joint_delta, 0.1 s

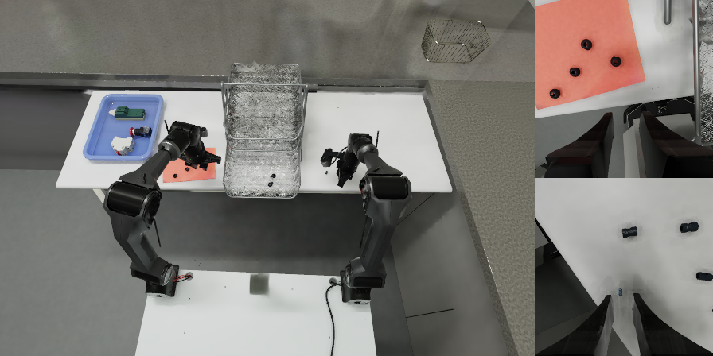R joints 0 113 -74 2 55 -67, 370 -292 30, 1 1 -100, 91 -41 1, 17. L joints -14 103 -76 0 63 -7, 352 210 112, 10 0 -99, -12 -99 -1, 27. Camera -161 -27 978, 48 1 -88, 3 -100 0

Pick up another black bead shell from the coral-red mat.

R500500500500500500499 L612594447491508610501
